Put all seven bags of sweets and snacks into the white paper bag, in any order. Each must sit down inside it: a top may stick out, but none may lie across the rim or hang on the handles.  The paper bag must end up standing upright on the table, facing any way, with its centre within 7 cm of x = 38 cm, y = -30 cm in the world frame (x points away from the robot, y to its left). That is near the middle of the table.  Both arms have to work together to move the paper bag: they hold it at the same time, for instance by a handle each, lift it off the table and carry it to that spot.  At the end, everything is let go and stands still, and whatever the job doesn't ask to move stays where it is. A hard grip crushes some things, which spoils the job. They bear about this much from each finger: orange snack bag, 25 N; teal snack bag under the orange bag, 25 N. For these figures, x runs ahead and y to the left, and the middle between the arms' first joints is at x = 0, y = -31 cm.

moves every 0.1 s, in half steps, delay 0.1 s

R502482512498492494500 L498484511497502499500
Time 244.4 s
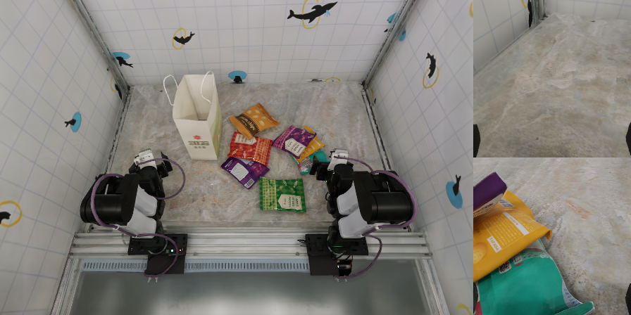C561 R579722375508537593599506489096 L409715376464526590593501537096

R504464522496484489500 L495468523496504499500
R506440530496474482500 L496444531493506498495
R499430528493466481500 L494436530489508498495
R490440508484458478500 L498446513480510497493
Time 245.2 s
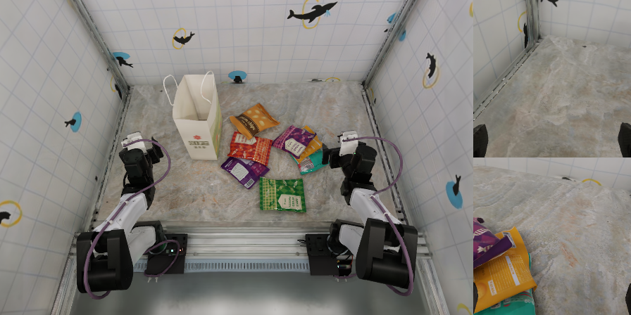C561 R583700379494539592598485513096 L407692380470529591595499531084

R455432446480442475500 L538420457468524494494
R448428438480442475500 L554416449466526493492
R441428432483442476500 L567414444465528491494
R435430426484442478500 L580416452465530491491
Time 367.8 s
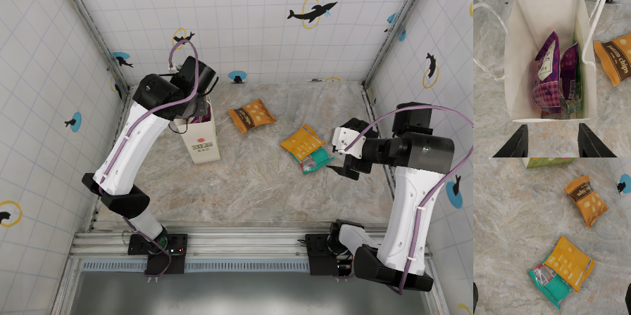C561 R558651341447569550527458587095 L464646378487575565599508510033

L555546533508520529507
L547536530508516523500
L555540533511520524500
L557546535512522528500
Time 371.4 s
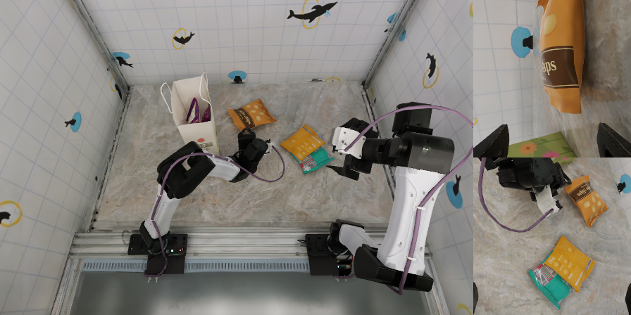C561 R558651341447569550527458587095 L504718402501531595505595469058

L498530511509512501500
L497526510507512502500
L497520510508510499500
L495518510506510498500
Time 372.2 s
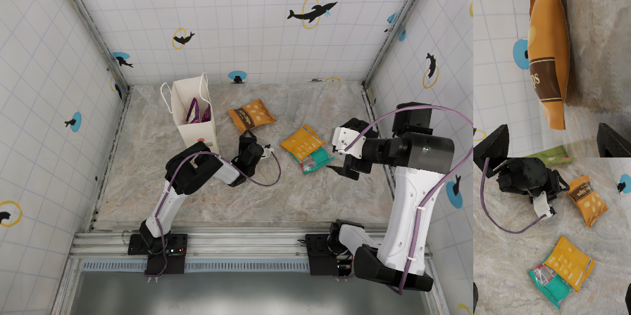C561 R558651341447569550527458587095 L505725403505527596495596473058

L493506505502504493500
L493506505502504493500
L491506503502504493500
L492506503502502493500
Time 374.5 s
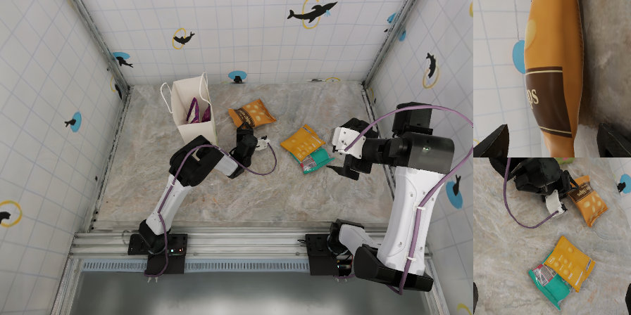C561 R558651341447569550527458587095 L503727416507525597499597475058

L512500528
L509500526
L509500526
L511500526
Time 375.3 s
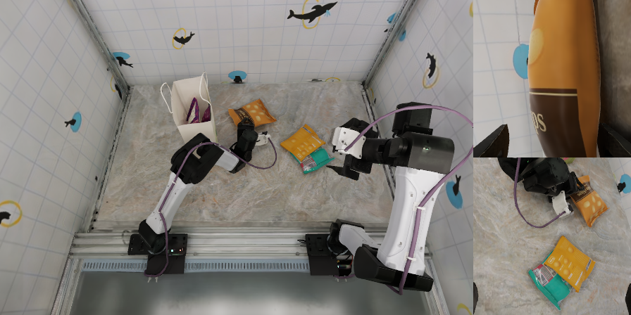C561 R558651341447569550527458587095 L504727421507525597499597475058

L509500507
L509500507
L506500506
L503500503
hold
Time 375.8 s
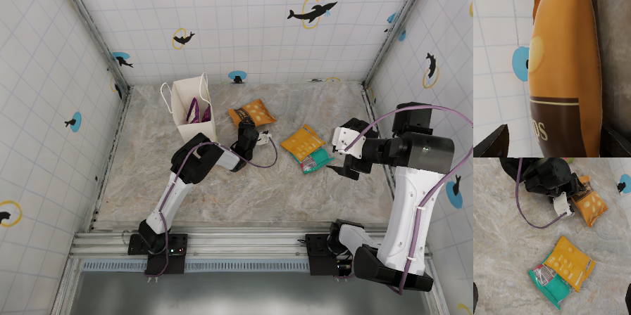C561 R558651341447569550527458587095 L505727422508526596498597474058

hold
hold
hold
L501498502499500498495
L501498502499500498495
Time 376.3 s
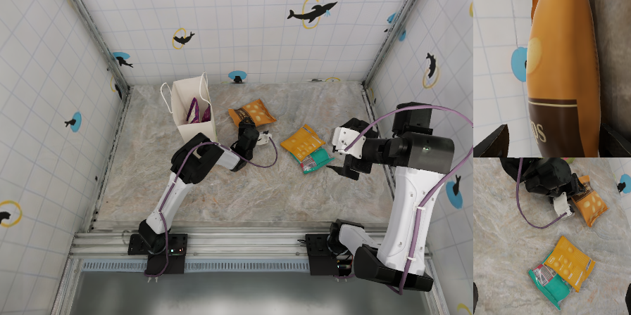C561 R558651341447569550527458587095 L505727422507526596497596474056

L500498500499500498494
L500498500499500498494
L500498500499500498494
L500498500499500498494
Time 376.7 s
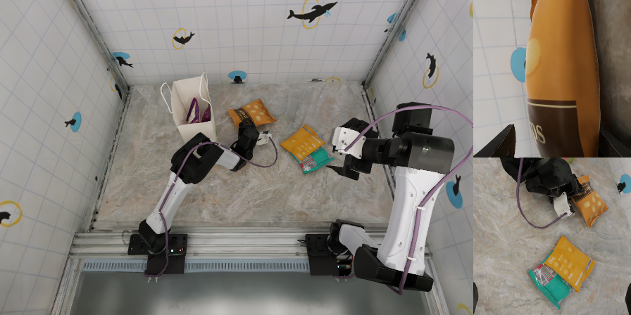C561 R558651341447569550527458587095 L505728422508527596497596473047

L500496500501500497494
L500494500501498497494
L500494500501498497494
L500494500501498497494
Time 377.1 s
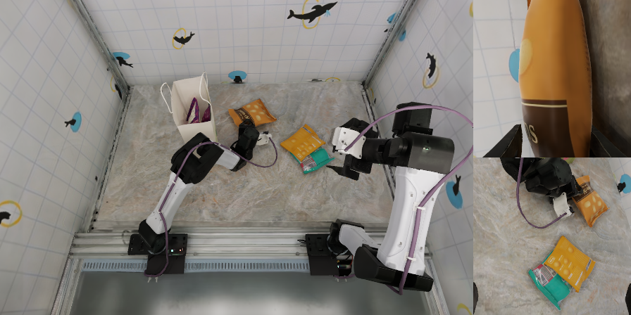C561 R558651341447569550527458587095 L505728422508527596497596473038

L500496500502498499494
L500494500502500499494
L500494500502500499494
L500496500502500499494
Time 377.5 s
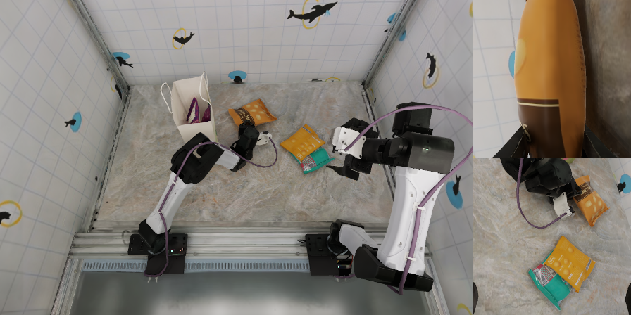C561 R558651341447569550527458587095 L505728422508527596497596473031

L500496500502500499494
L500494500502500499494
L500496500502500499494
L500496500502500499495
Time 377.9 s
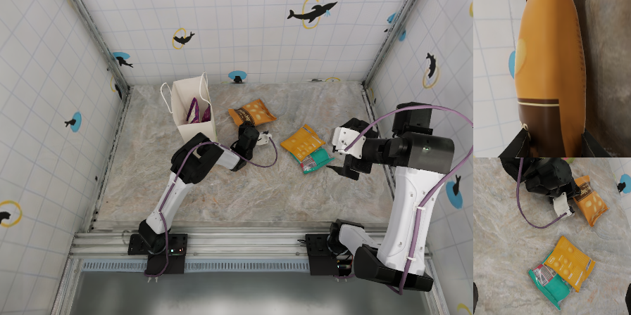C561 R558651341447569550527458587095 L505728422508527596497596473028

L500496500502500499507
L500496500
L500496500
L500496500
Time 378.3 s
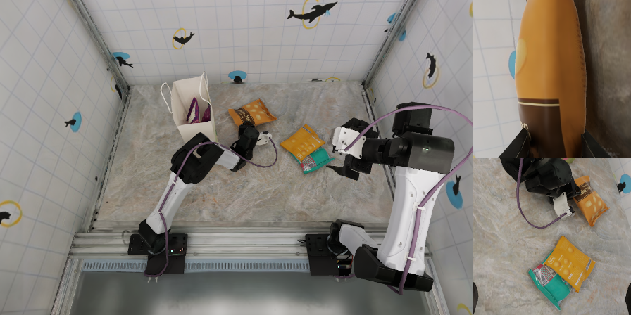C561 R558651341447569550527458587095 L505728422508527596498596473028

L500496500
hold
hold
hold
hold
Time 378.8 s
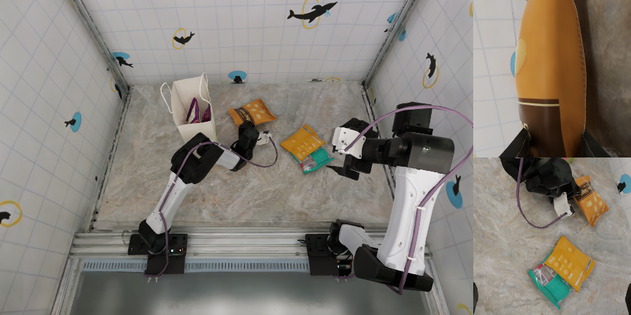C561 R558651341447569550527458587095 L505727422508527596498596474028

L504472494
L510444488
L515418484
L517392481
L523378477
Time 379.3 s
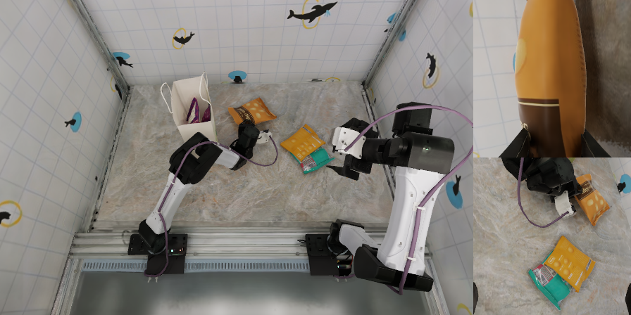C561 R558651341447569550527458587095 L505721422507527596498596474028

L528382473
L522418477
L514448486
L505470492
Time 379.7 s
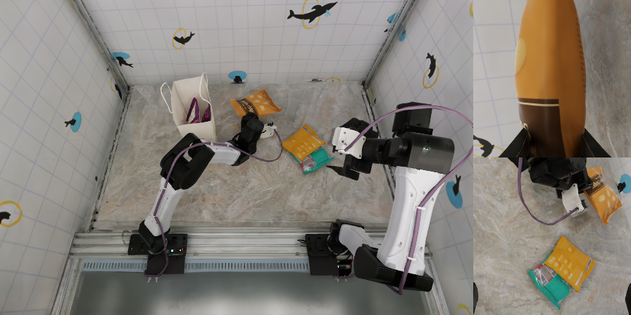C561 R558651341447569550527458587095 L509709419508525596498597475028

L504474494
L505470496
L507468495
L508464497
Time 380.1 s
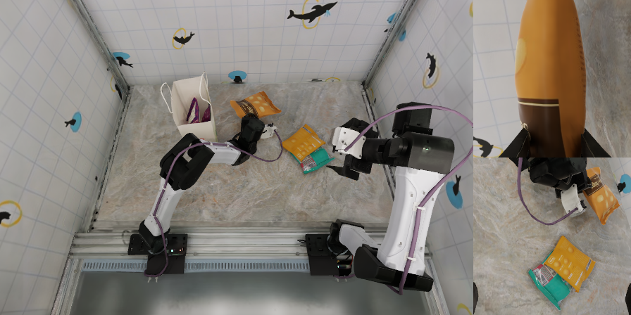C561 R558651341447569550527458587095 L508711419507528596495596472028

L508466499502500495500
L508476499
L504494499
L499508498
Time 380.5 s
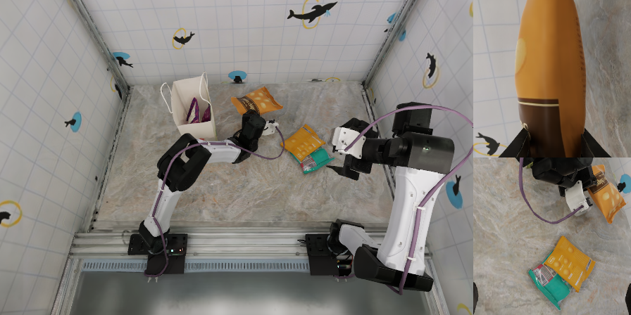C561 R558651341447569550527458587095 L509705419508526596499597474028

L497512499
L497510499
L497508499
L497508499
L497508499
L497508499
L499508498
L499508498
L499468473497492491500
L502430446491484480500
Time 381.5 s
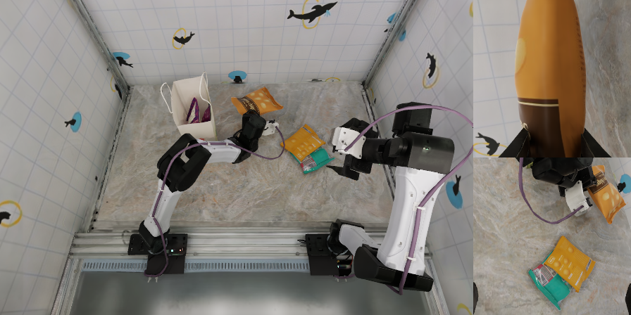C561 R558651341447569550527458587095 L509705419507527596499596473028

L502392423490478472500
L500366413490474465500
L489362417491472463500
L477376419489468464500
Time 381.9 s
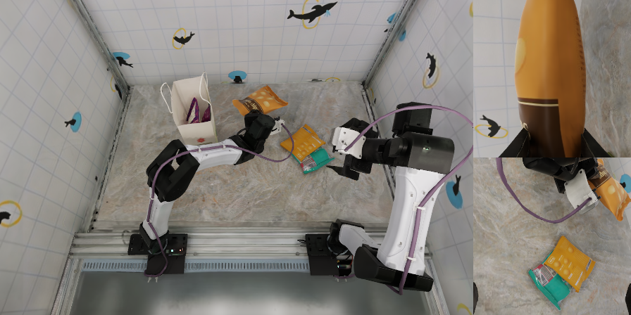C561 R558651341447569550527458587095 L512686405505529595517594470028

L466394417486468467500
L462400414485470469500
L455402412485472469500
L449396412487472469500
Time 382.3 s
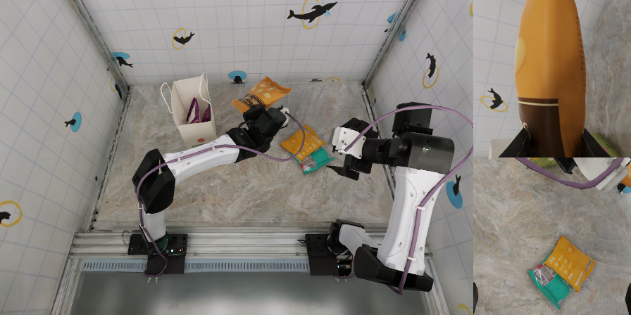C561 R558651341447569550527458587095 L511667393500534594539586469028

L437396412488472468500
L428396413488474468500
L414402416489474470500
L406404421491476469500
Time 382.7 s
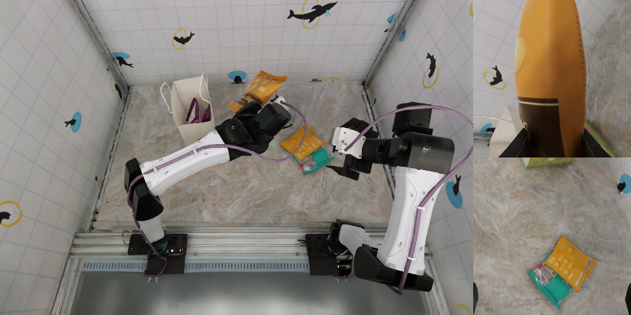C561 R558651341447569550527458587095 L506648380500538593560574470028

L389410427490476467500
L380416433490476467500
L368422446488476466500
L363432456486478467500
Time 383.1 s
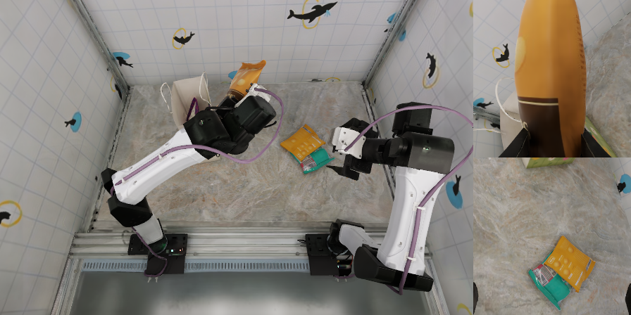C561 R558651341447569550527458587095 L491631370499540592578557475028

L373454473483480470500
L385472488482482474500
L399484496481484477500
L437500497483492489500
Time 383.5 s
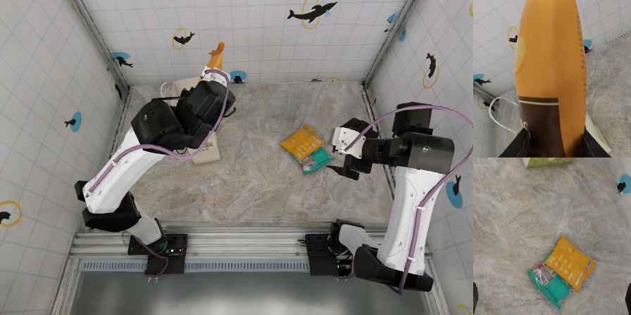C561 R558651341447569550527458587095 L472621367498544590590540482028

L445500507481494481500
L443498518480492473500
L447502541477490466500
L468512554476492462500
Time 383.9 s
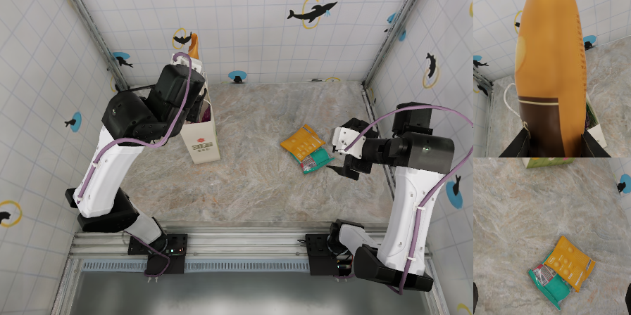C561 R558651341447569550527458587095 L460617370498549587596525488028

L497536569471498461500
L515556584465502462500
L519570582465504462500
L519568576466504459500
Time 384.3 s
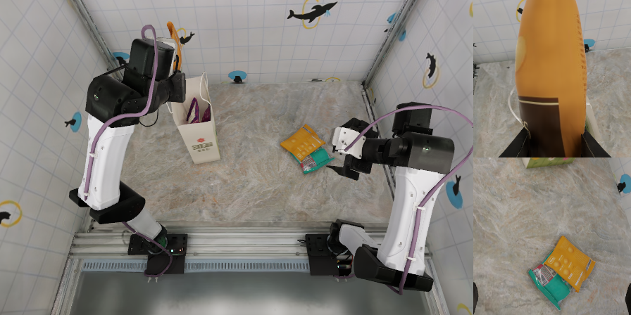C561 R558651341447569550527458587095 L455621382503558581600504494028

L520572561469504460500
L524576560471502460500
L532590552468502465500
L533594545471502466500
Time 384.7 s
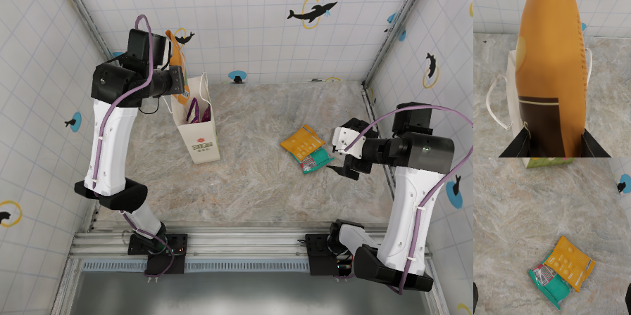C561 R558651341447569550527458587095 L454632388511570571599487498028

L536592534473502472500
L532588523477502477500
L524574515482504481500
L517568513484502486500
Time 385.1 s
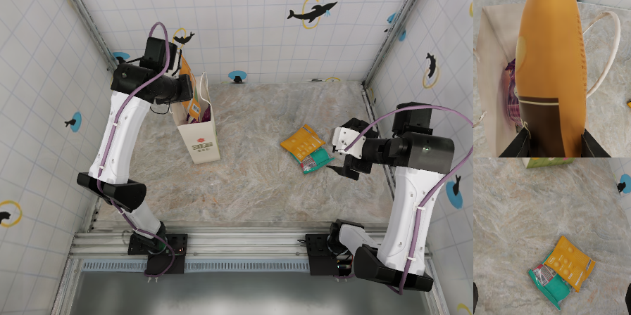C561 R558651341447569550527458587095 L458650391516580557598479502028

L509564514487502494500
L505566515487502498500
L499570515485500505500
L495568515484500508500
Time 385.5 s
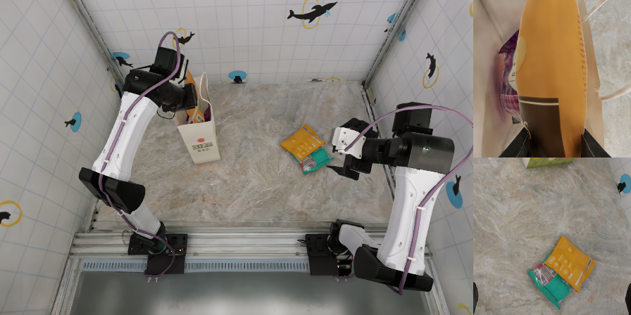C561 R558651341447569550527458587095 L458660391515585551598480504028

L497554514488500507500
L495564515484500510500
L493572515481498511500
L490578514479498514500
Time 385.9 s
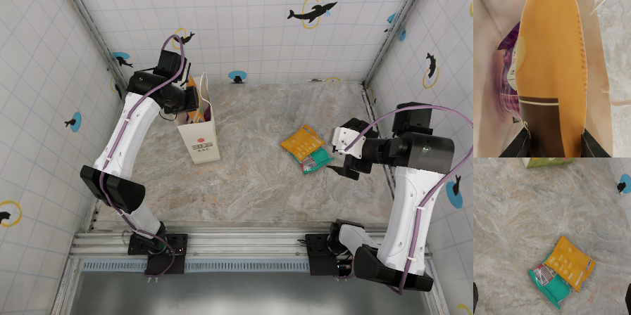C561 R558651341447569550527458587095 L459663392515586549598481504028

L489572510479498514500
L486566509481498513500
L484560508484498514500
L483560506484498514500
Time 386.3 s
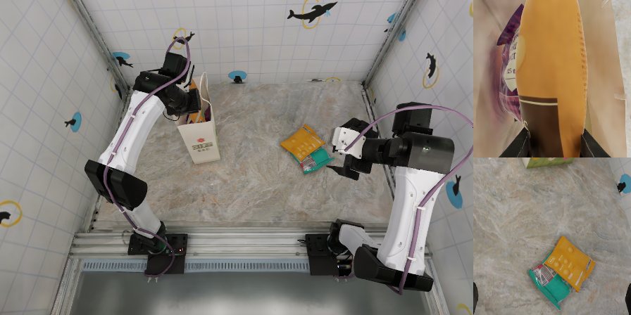C561 R558651341447569550527458587095 L459668393513588546598483505027

L483562506482498515500
L484562508482498515500
L484564508482498515500
L484558504484498514500
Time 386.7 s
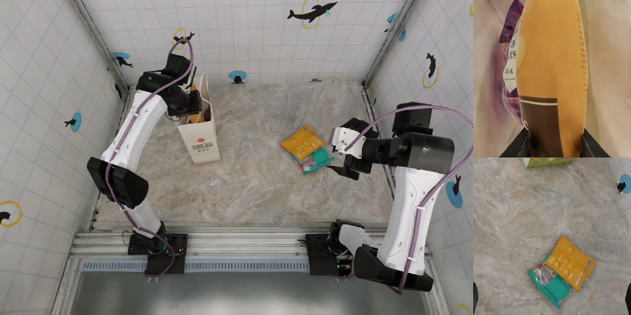C561 R558651341447569550527458587095 L459671394510589544599485506027

L484550504485498512500
L486546503487500511500
L485546501486500509500
L487546500486500509500
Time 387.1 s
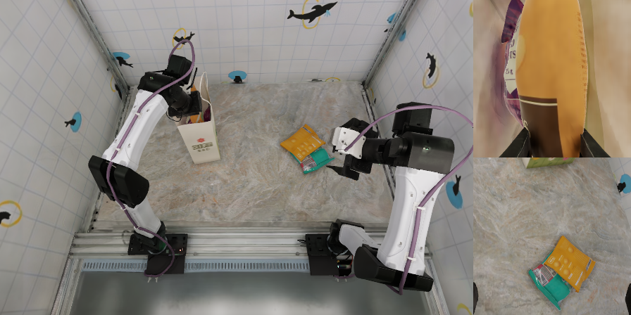C561 R558651341447569550527458587095 L458672394510590543599486507027

L487544500486500509500
L488538502488500509500
L487536500488500509500
L487534500488500509500
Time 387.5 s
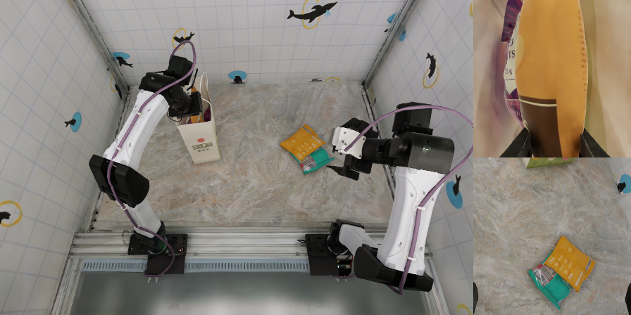C561 R558651341447569550527458587095 L458673394509590543599487506027

L489532498488498509500
L489532498488498509500
L488530496488498509500
L488514491493500505500
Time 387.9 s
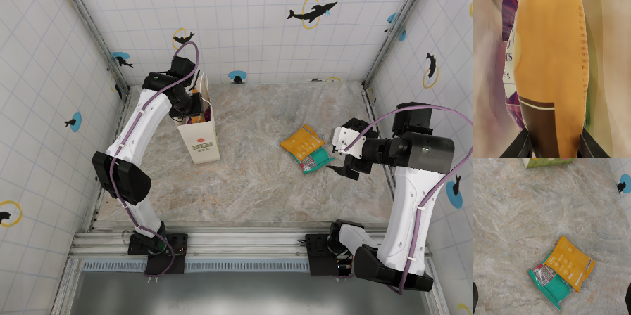C561 R558651341447569550527458587095 L458678396506592539599491507026

L491494488
L494492489
L496490489
L496492489
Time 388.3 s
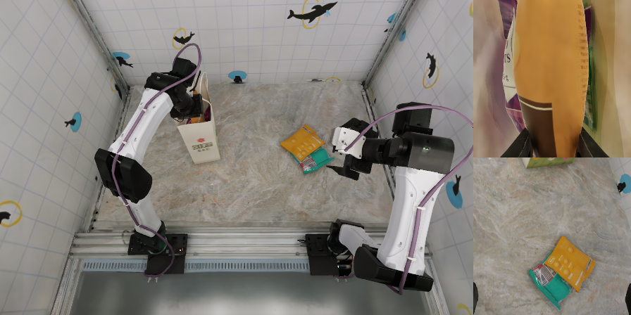C561 R558651341447569550527458587095 L457678396506592539599491507026

L496492489
L497492491
L499490492
L500492494
L501492496
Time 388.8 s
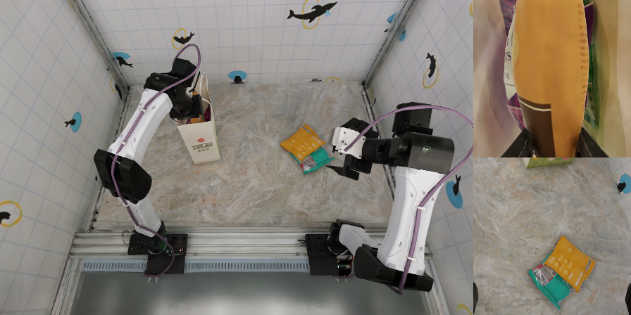C561 R558651341447569550527458587095 L457678395505592538599491507026

L502492499
L503492501
L503492503
L503494503
